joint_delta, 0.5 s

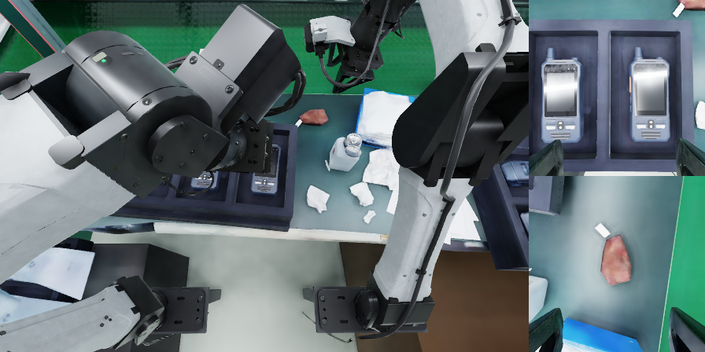R joints 2 131 136 -92 -16 -93, 441 -154 161, 4 27 -96, 99 8 7, 67. L joints -45 76 75 -66 -17 -36, 242 40 211, 47 -5 -88, -9 -100 2, 71. Camera 47 -3 546, 40 -1 -92, 0 -100 1

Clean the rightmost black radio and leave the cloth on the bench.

R489389459484496516500 L682369484425568683501
